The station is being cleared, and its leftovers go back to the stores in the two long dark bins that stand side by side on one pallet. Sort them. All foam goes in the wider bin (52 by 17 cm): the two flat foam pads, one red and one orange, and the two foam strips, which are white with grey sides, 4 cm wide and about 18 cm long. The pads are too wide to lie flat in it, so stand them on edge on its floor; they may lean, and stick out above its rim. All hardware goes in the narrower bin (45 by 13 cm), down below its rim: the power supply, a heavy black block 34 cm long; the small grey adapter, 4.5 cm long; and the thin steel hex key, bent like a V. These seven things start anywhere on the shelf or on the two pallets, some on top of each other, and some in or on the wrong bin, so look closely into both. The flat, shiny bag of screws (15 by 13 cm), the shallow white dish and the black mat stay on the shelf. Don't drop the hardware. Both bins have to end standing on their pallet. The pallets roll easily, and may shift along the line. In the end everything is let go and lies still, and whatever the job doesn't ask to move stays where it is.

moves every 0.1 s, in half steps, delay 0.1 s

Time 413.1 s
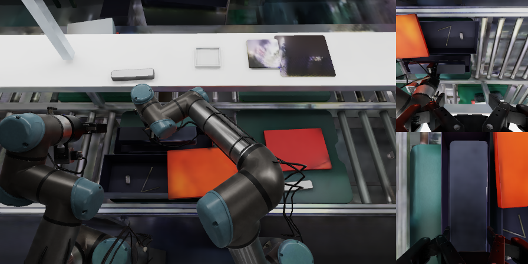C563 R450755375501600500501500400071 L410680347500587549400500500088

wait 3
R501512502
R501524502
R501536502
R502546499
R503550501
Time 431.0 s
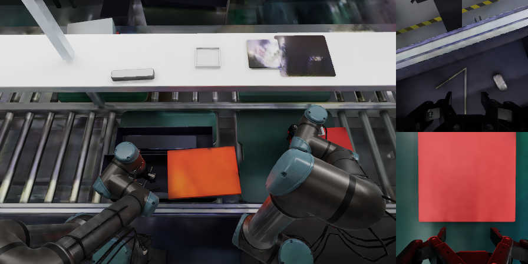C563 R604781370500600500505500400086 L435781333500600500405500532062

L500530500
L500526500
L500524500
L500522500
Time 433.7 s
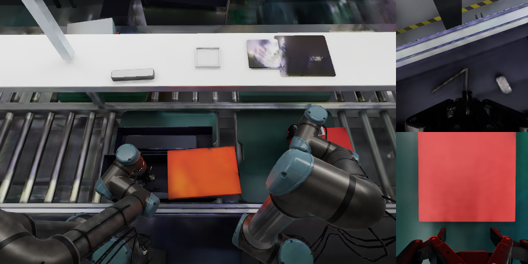C563 R604781370500600500505500400086 L435783333499600500405500532004

L501488502
L501494502
L501496502
hold
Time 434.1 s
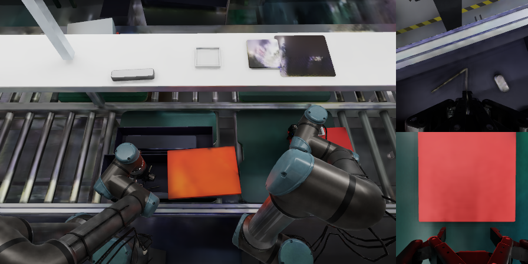C563 R604781370500600500505500400086 L435782333500600500405500532004

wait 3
L503496501499502498496
L509478505498512496496
L518454509497526493496
L524424513495540489496
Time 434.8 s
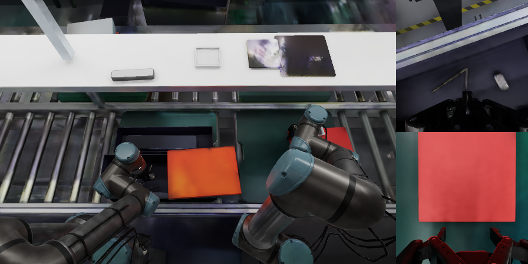C563 R604781370500600500505500400086 L436780334501600500406501535004

L528396513495554485496
L529378511496560482496
L527370505498562481496
L522376501499558483496
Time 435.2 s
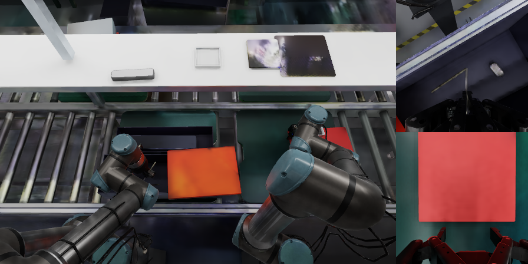C563 R604781370500600500505500400086 L439768335507600497417507555004

L516400497500546485496
L510432498499530489496
L505460497499518494496
L502478499501508497496
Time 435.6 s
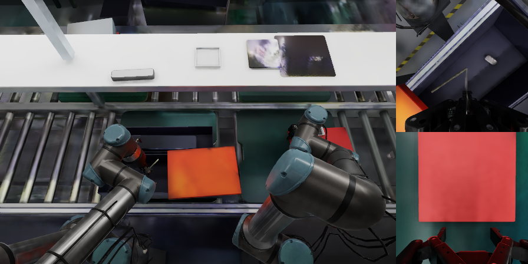C563 R604781370500600500505500400086 L441757335512599495428512569004

L499490498
L499494498
hold
hold
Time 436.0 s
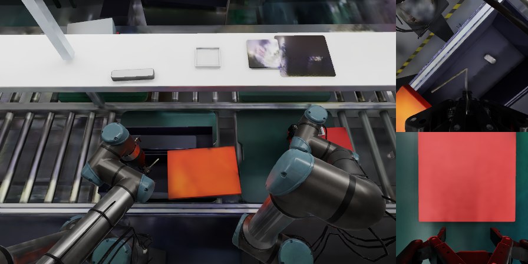C563 R604781370500600500505500400086 L441755335512599495429512570004

hold
L501500513500504500496
L504494547505516502496
L510488597514532507496
L512484651522548510496
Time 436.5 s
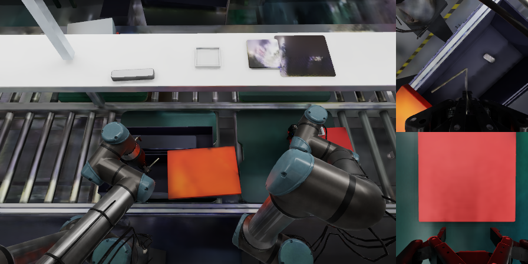C563 R604781370500600500505500400086 L441755338511599496432511573004

L516484696529560515496
L516488724531568519496
L512494730530570521496
L508502712525564521496
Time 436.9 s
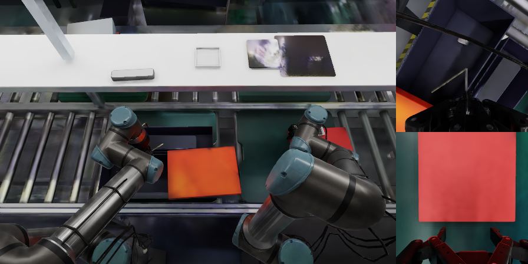C563 R604781370500600500505500400086 L443752361505600506453497588004

L505506667519550518496
L502508614512534512496
L501506568508520507496
L499504536504510505496
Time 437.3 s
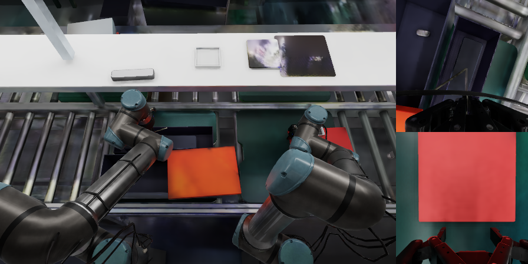C563 R604781370500600500505500400086 L444753380500599513472488595004

L499504518
L498504510
L498502505
hold
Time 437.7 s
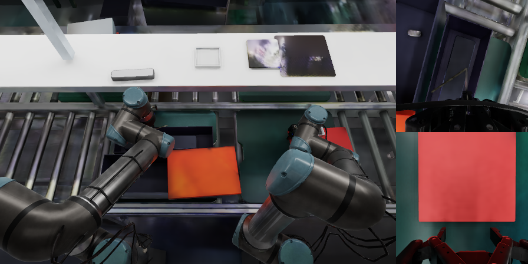C563 R604781370500600500505500400086 L444753382500599514474486596004

hold
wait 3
L500512500
L500524500
L500536500
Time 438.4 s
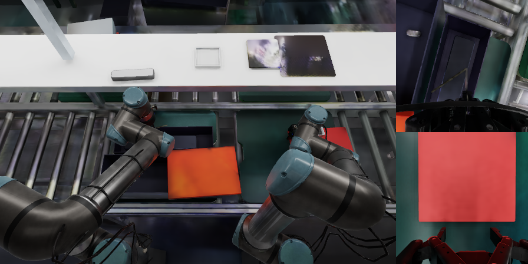C563 R604781370500600500505500400086 L444754383499599514474486595004

L500546500
L500550500
L500546500
L500546500
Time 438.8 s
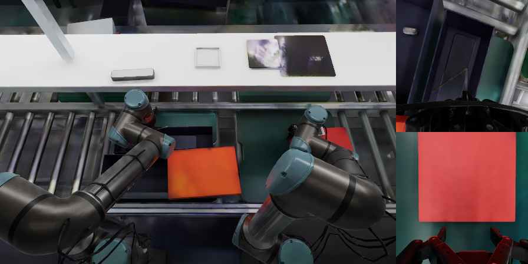C563 R604781370500600500505500400086 L444759383499599514474486595004

L502548499
L501548497
L501550497
L501548497
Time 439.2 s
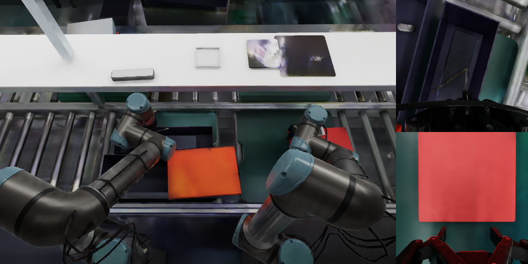C563 R604781370500600500505500400086 L444764383499599514474486595004

L501546497
L501536497
L501530497
L501526497
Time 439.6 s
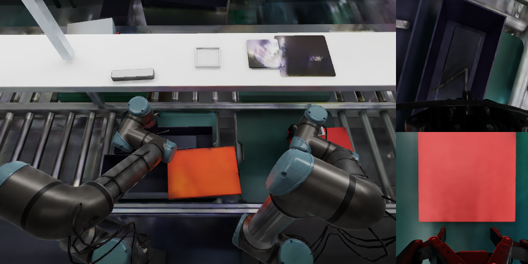C563 R604781370500600500505500400086 L444769383499599514474486595004

L501518497500500500515
L501512497500500500515
L501508497500500500515
L501506497500500500515
